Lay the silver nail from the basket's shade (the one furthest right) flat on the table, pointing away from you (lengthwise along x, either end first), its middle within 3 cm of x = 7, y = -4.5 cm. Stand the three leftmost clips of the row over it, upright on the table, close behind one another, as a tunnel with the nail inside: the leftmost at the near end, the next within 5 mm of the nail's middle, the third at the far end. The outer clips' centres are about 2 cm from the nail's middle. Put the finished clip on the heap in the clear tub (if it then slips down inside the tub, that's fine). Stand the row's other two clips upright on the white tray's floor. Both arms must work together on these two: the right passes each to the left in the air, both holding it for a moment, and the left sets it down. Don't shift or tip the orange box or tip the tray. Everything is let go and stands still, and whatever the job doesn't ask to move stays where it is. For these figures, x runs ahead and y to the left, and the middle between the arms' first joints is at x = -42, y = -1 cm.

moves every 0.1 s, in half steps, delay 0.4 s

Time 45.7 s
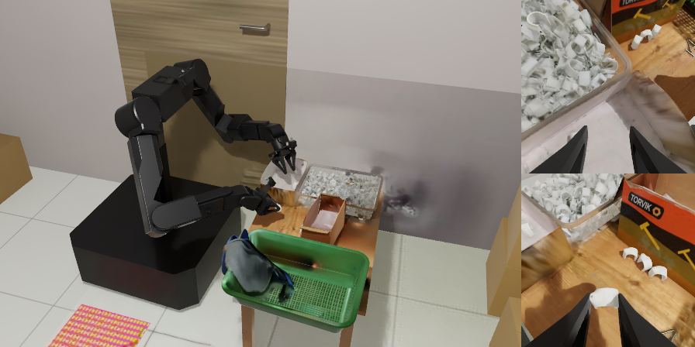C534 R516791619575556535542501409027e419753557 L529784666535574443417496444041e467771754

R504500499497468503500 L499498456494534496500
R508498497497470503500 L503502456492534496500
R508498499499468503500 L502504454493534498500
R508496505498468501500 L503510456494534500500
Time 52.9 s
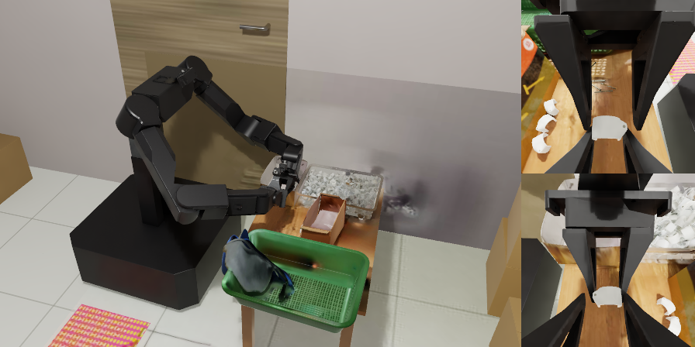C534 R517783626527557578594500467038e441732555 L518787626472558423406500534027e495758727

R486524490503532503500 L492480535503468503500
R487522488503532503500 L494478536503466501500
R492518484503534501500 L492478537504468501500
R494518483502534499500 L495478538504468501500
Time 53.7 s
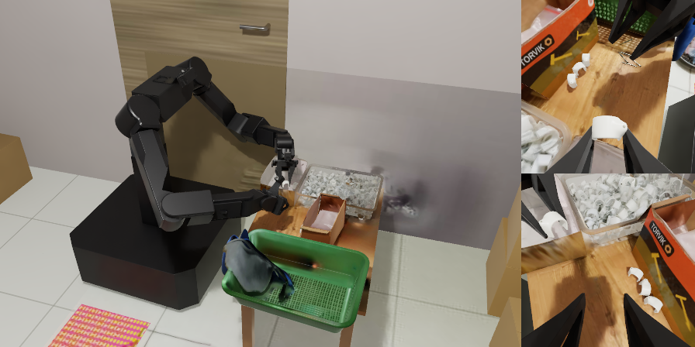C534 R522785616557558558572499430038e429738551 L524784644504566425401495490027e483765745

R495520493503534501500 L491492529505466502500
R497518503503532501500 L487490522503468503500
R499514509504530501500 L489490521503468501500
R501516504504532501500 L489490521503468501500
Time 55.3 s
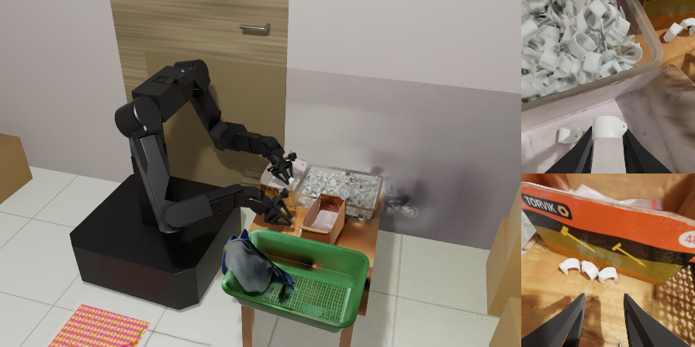C534 R529797605582557492490500400038e427761568 L531797666551577461437501422027e461778746

R502518493 L490528491
R504516492 L490526491
R504514494 L488526491
R502512495 L488522491
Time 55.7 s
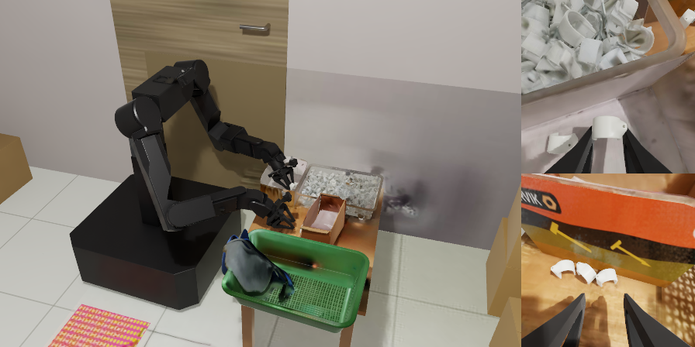C534 R531802604581558489487499401038e429763571 L532803666550577461437501422027e460778746

R501506496 L488522491
R499504496 L490522489
R499504496 L488520491
R499504496 L486516492
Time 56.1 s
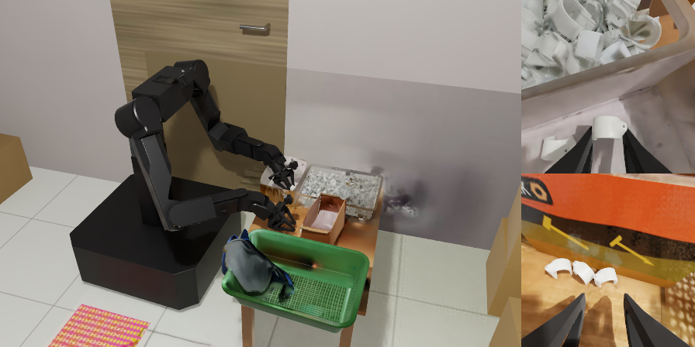C534 R532804604581558489487499401038e429763572 L532806666550577461437501422027e460779745

L488512491
L488510491
L488510491
L491508493
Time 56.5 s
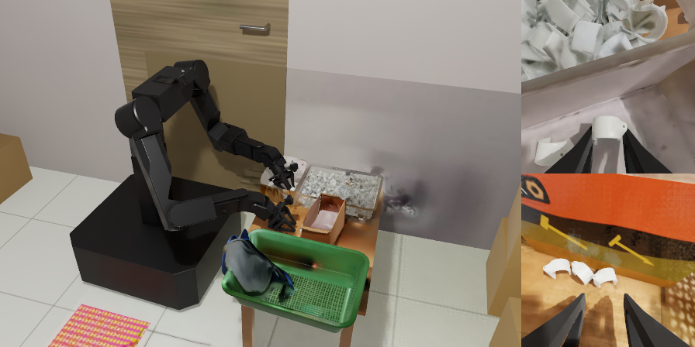C534 R532804604581558489487500401038e429763572 L532808666550577461437501422027e459779745

L494506496
hold
hold
hold
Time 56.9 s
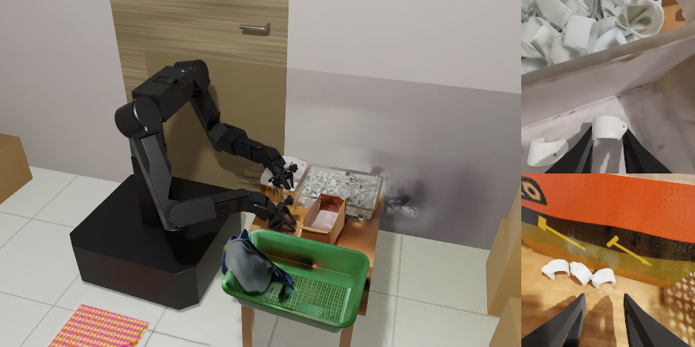C534 R532804603581558489486500401038e429763572 L531809665549578461437501422027e459779745

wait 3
R506506500 L500500500500500500519
R515512499 L500500500500500500519
R520514497 L500500500500500500512
R521508492
R518500491
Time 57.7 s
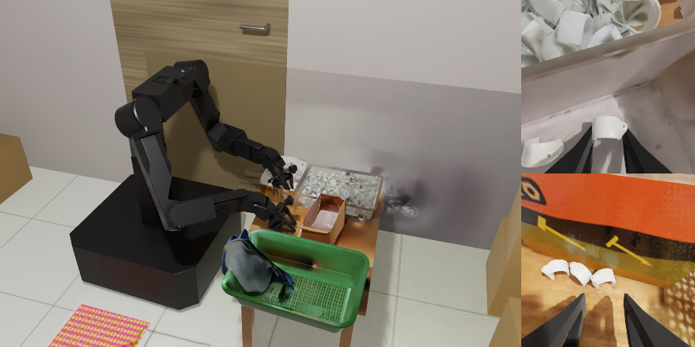C534 R532804603581558489487500401038e429763573 L531810664549578461437500422030e459779744

R520494491
R524490491
R524488491
R524490489
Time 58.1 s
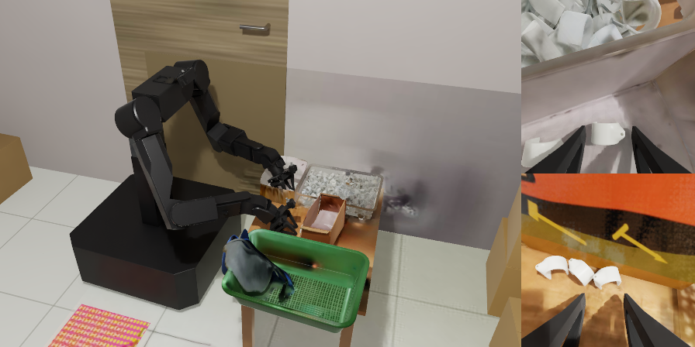C534 R534809604580560490487501401038e431764575 L531810664549578461437500422045e459779744

R522492490
R517492489
R512492491
R509492490
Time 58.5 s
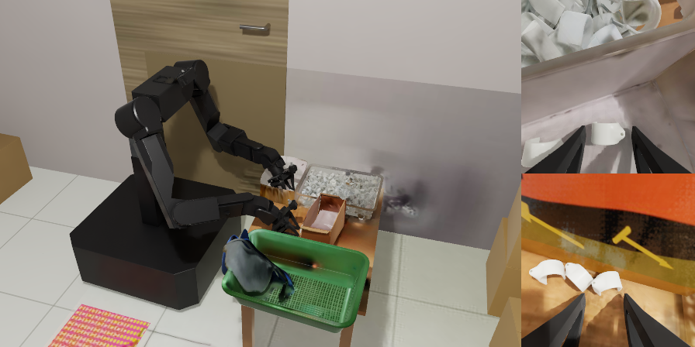C534 R536810604580559490487501401038e432764576 L531810664549578461437500422045e459779744

R509492490
R509492490
R510492492
R506492493
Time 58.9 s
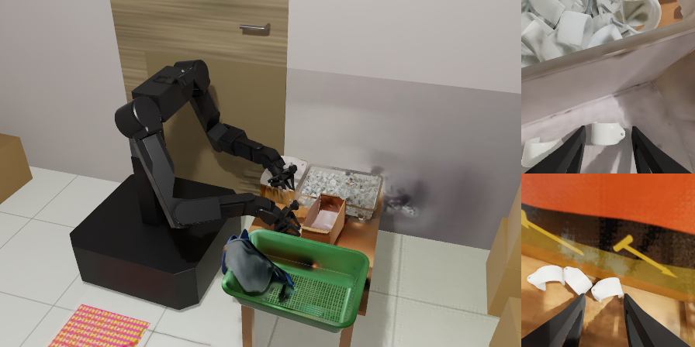C534 R537810604580559490487501401038e433764576 L531810664549578461437500422045e459779744

R504492501
R503492501
R503492501
R503494501
hold
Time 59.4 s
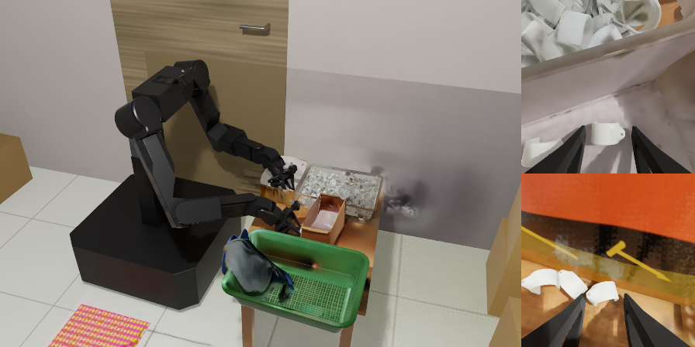C534 R538810603580559489486500401038e434763576 L531810664549578461437500422045e459779744

hold
hold
hold
R500498500499500498484
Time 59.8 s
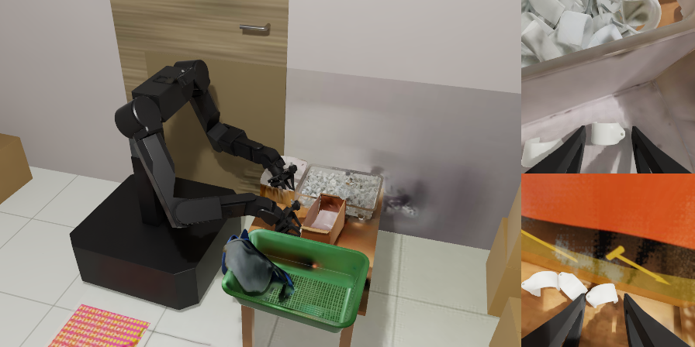C534 R539809602580559489486500401038e434763576 L531810664549578461437500422045e459779744

R500500500500500500484
R500500500500500500492
R500500500500500500495
R500500500500500500495
R500500500500500500495
R492488501500500500505 L500486500
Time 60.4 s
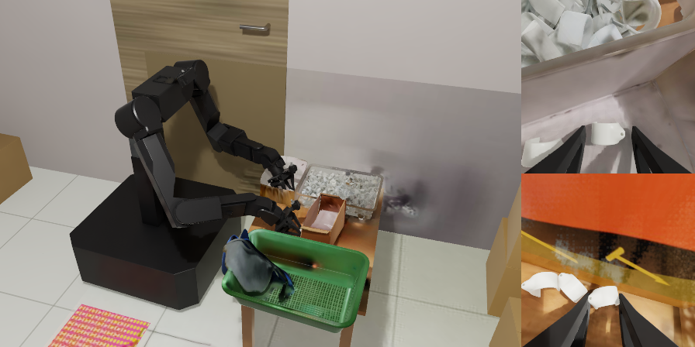C534 R539809602580558489486500401028e434763576 L531810664549578461437500422045e459779744

R486474503 L500474500
R476454504 L502448499
R464446494 L508426497
R441440483497496497500 L511398494496500495500
R423440481499494496500 L517378489495500493500
R402448472499492498500 L516376456489504487509
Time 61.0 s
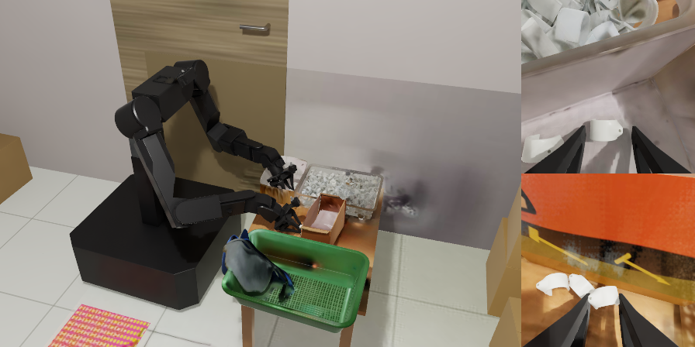C534 R538805604580559489486501401028e433763575 L529809665547580462436500423045e459779744

R393454471499490498500 L504396430488508485509
R405458473501492497500 L489444419490510489505
R421460476501494497500 L486474416488510490500
R429468481502494499500 L489494429493508492500
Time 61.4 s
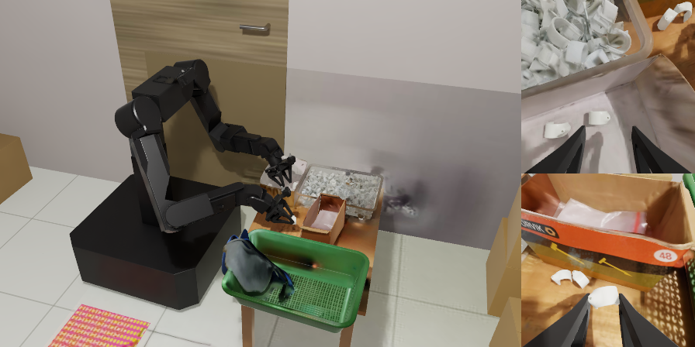C534 R528792600582557490488500401028e425759566 L528795663545581462436500423047e462779742

R448484487 L498496458497504497500
R451486482500498500500 L498496454496506495500
R443482483500496500500 L500494441495508491500
R429478475499496503500 L491498424493510494500
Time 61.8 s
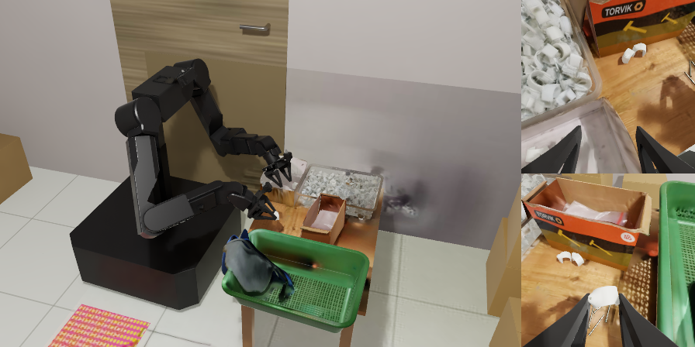C534 R512782595584554494493500400028e411754555 L524787649547575454431499428053e464780734

R437478474498496501500 L491498422493510492500
R448478485 L494500430493508492500
R448484485501496502500 L494502430493508494500
R453488487 L493502428495510491500
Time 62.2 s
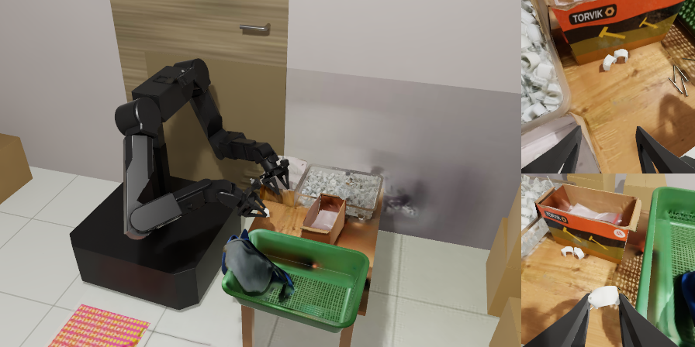C534 R503777592584553496496500400028e402750550 L522789638547573449428498431053e464781728

R460490483 L494502426495512491500
R464492488501498502500 L495504429493512492500
R469496490 L497504429493510492500
R474502488 L495506429495510491500
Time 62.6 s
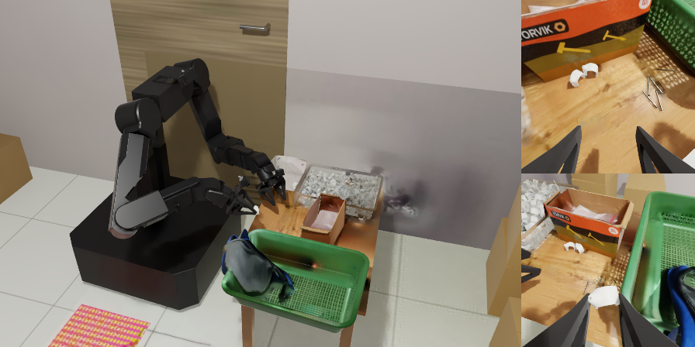C534 R494771589585552499499500400028e393744545 L518791624546568442424497436053e463782719

R481504494 L495506427494512489500
R483506495 L495508429492514490500e531480463
R485508495 L499512432493512492500e536478464
R488510496 L503510445497510492500
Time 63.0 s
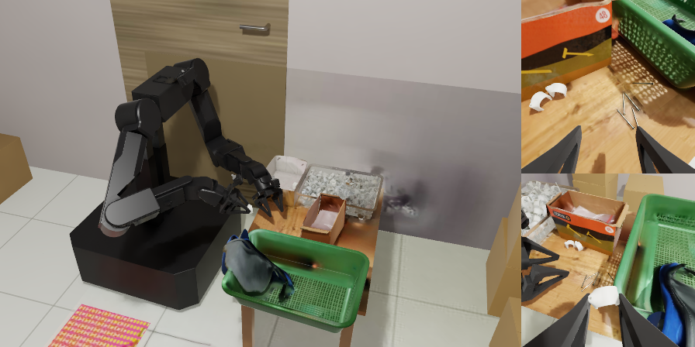C534 R490768587586552500500500400028e388739543 L514794609544562435418497442053e464781711

R488510496 L508512452498506494500
R490512495 L510512458497504497500
R490510495 L515514467499504496500
R492508496 L515506477e531480485
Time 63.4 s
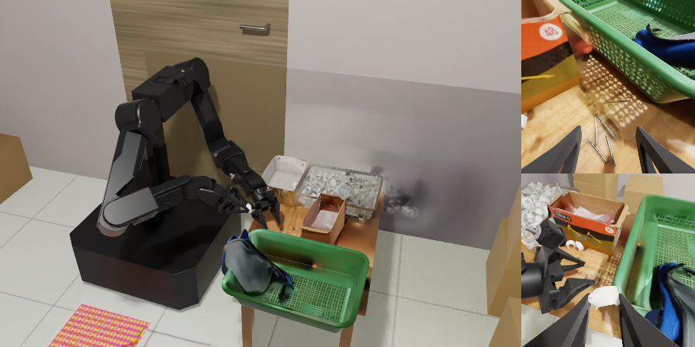C534 R489768587586551500500500400028e387738543 L511797596541556428413499450053e466779704

R495504498 L518504485e532478488
R497502499 L521502488
L525506493
L521504492
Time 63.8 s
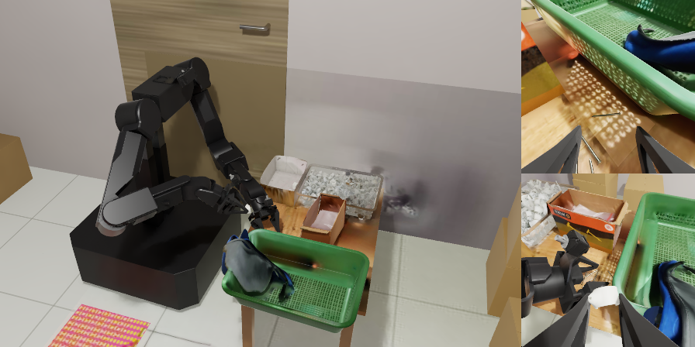C534 R488769587585552500500500400028e386738543 L510802588539554425412498453053e468777698

L517496487
L518492485e527480488
L519494487e532478488
L521494492502502493500
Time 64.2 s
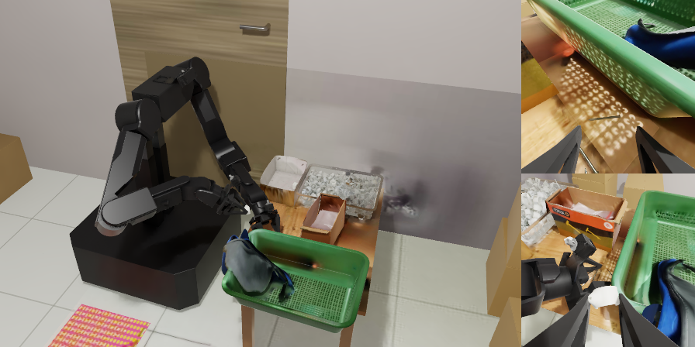C534 R487769586585553500500500400028e386738543 L511805586539554425411499454053e471775697

L522492501
L520490501
L519486499
L519486499
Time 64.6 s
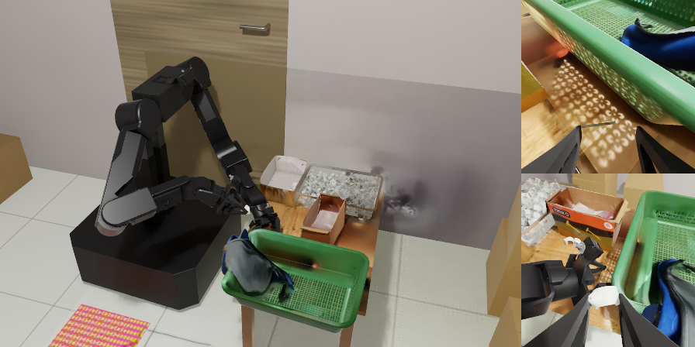C534 R487769586585553500500500400028e386738543 L511806584538554424411499455053e473773695

L520486501
L513488500
L507496502
L505500502
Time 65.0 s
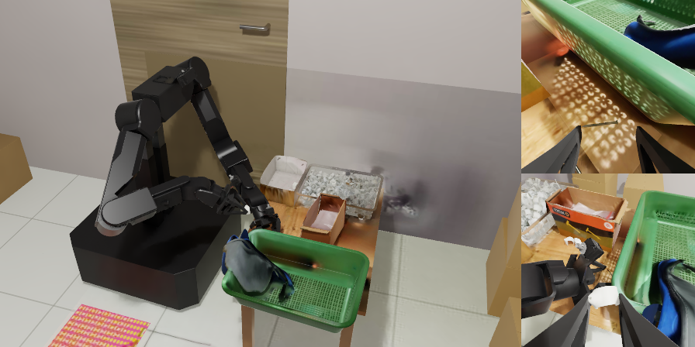C534 R487769586585553500500500400028e386738543 L511807584538554425411499454053e473773694

L505500502
L506500504
L503500503
hold
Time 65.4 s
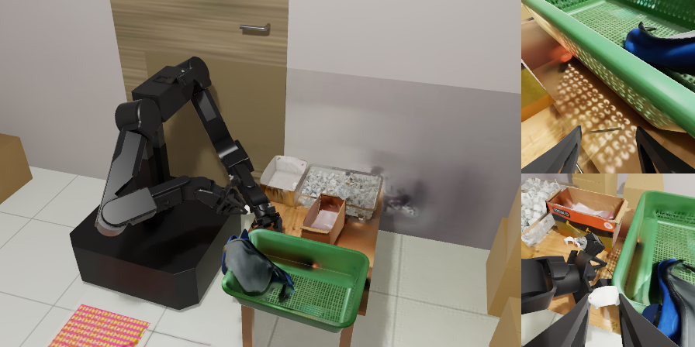C534 R487769586585553500500500400028e386738543 L513805583539553425411500454053e474772694

hold
hold
L504504492
L509510488
L507512489
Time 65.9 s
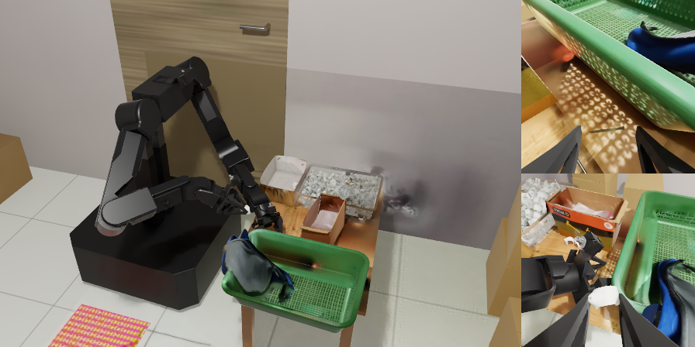C534 R487769586585553500500500400028e386738543 L513805584539553425411500454053e475772694

L497510486
L492508484
L495508485e512486485
L496510489e515486488
L497510492
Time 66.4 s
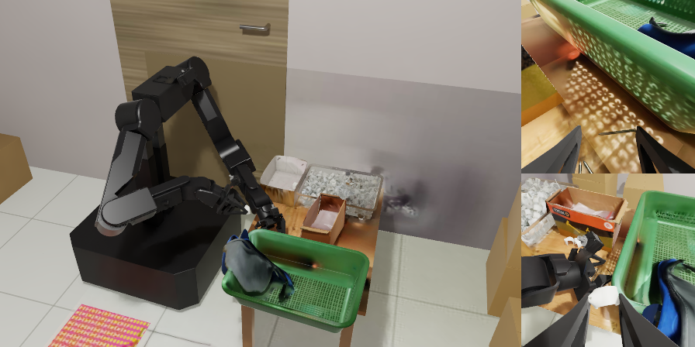C534 R487769586585553500500500400028e386738543 L516808584540553426412501453053e476771693

L497514499
L493516498
L493510498
L492508496
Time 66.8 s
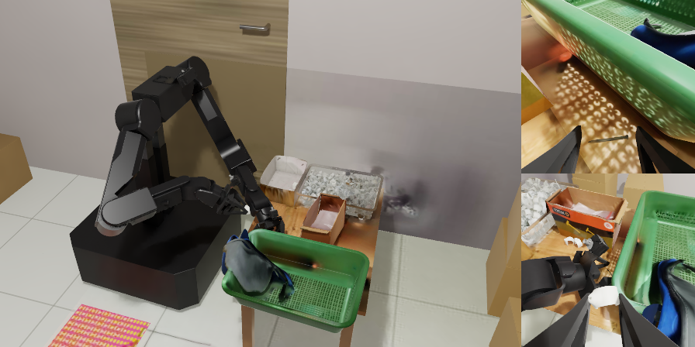C534 R487769586585553500500500400028e386738543 L515809581539553424411500454053e477769691

L492506496
L492508496
L492506496
L492506496
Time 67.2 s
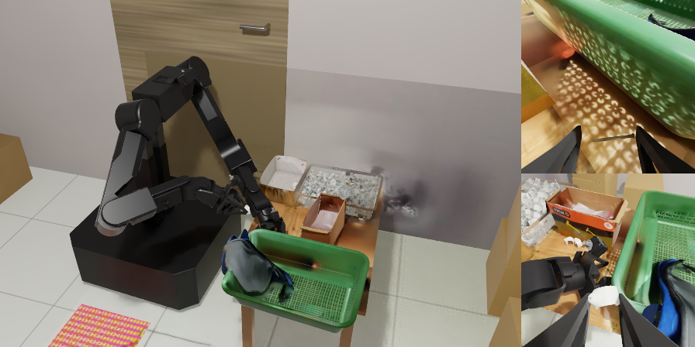C534 R487769586585553500500500400028e386738543 L516810582540553425411501454053e478769691

L492506496
L492506496
L493506498
L496504499
L496504501
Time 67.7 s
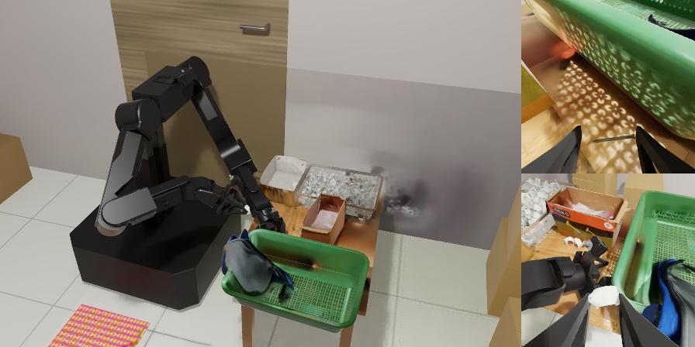C534 R487769586585553500500500400028e386738543 L516810582540552425411500454053e478769691

L496504501
L496504501
L496504501
L496504501501500502483
L496504501501500502483
L499504504500500500491
L501502504
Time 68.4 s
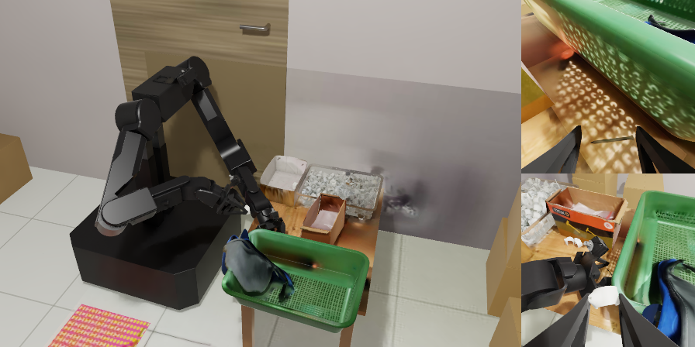C534 R487769586585553500500500400028e386738543 L516810581540552425411500453053e477769691

hold
hold
L501498502500500500507
L501500502
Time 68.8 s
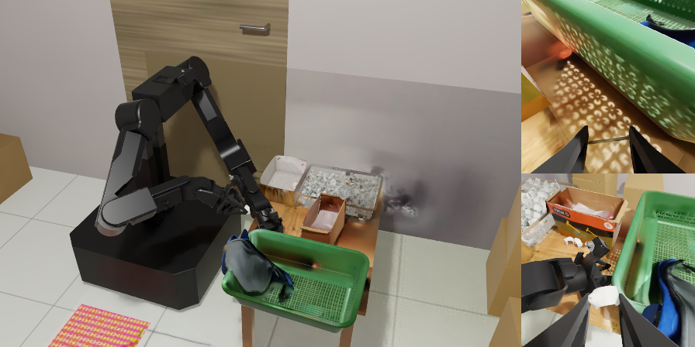C534 R487769586585553500500500400028e386738543 L515810581539553425411500454040e477769691

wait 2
L499486504
L497474510
L496456518500502500500
L491448522500506500500
L496462529504516499500
L500482536511524500500
L514492544518528498500e557464545
L529482545517528494500e564454541
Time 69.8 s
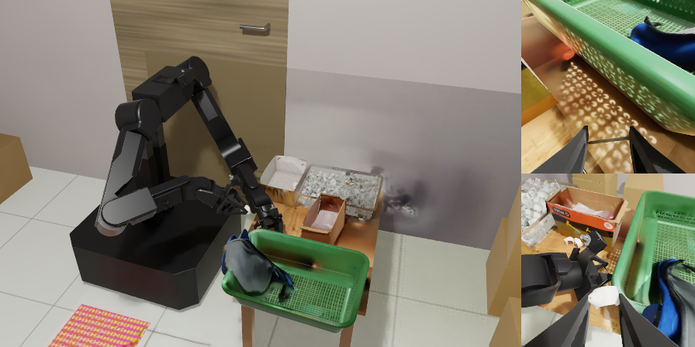C534 R487769586585553500500500400028e386738543 L515806584538555426411501455040e479769694

L532474540516530492500
L520482537516530496500
L519488540518530496500
L522490543518528496500
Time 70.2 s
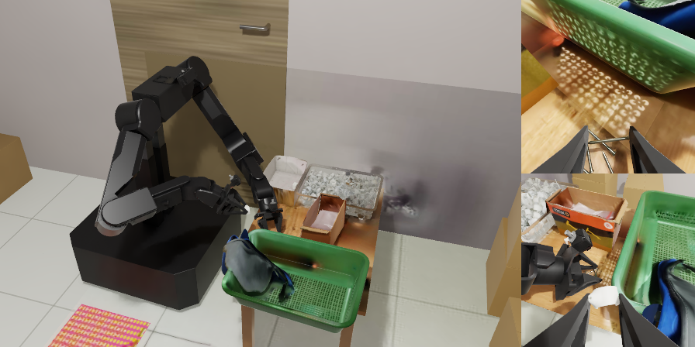C534 R487769586585553500500500400028e386738543 L513806592523564427404502472040e485766703

L529492545519528495500
L528496547520528497500
L529494545520526497500
L529496545520526497500
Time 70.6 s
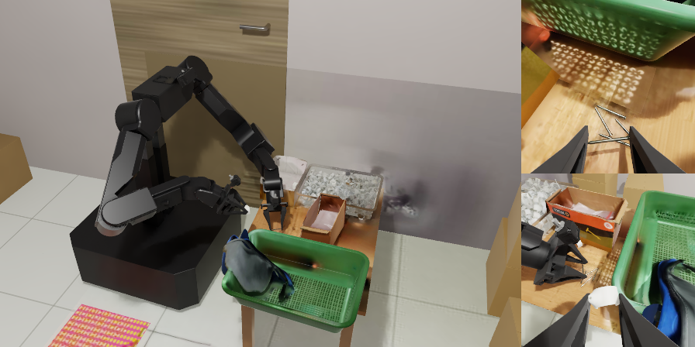C534 R487769586585553500500500400028e386738543 L514804600506573432400505497040e495758708

L528496541518526498500
L530496540518522498500
L528496537516518496500
L524496532514516497500
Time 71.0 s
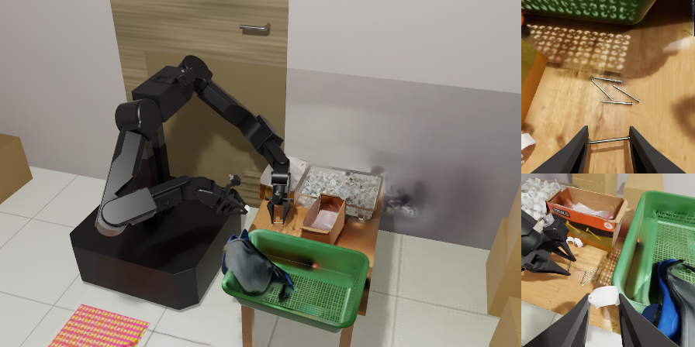C534 R487769586585553500500500400028e386738543 L516804610491582443402504521040e502749710

L520506520509512497500
L519512510505506496500
L513512506506504498500
L508508497
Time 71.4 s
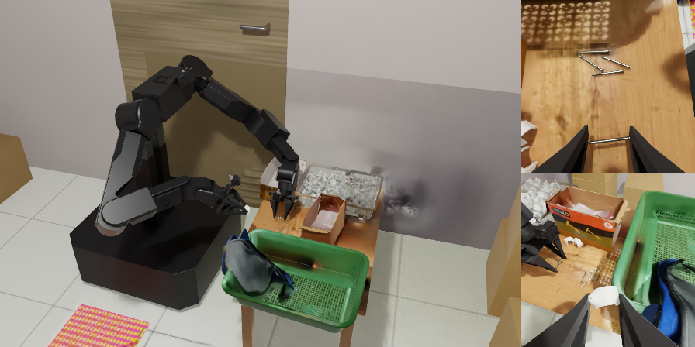C534 R487769586585553500500500400028e386738543 L518804618482588456408501538040e506742709

L507504489
L503502486e496504489
L504500488
L499500485
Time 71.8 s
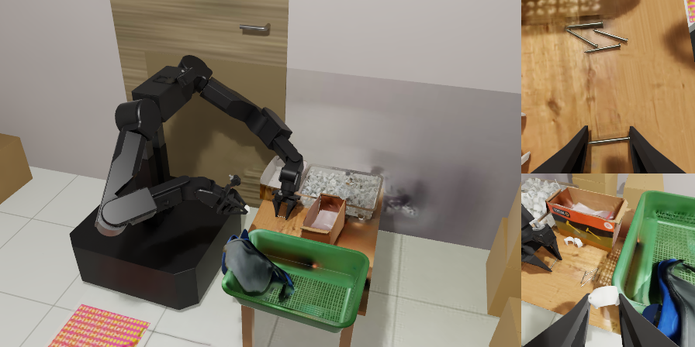C534 R487769586585553500500500400028e386738543 L520808622480590461409499542040e507739708

L496508489
L497508491
L495506491
L493502492
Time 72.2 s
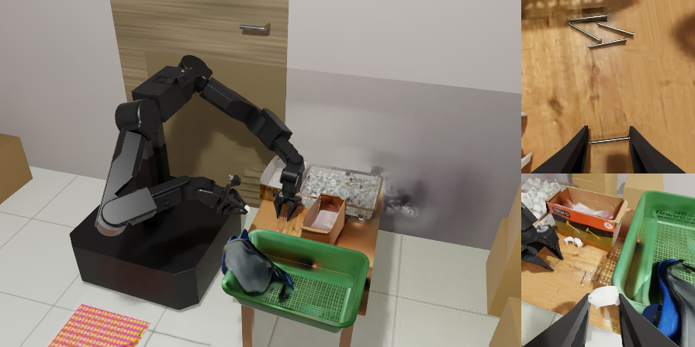C534 R487769586585553500500500400028e386738543 L521810622482590462410500543040e507739706

L493500492
L493500492
L493500492
L493502492
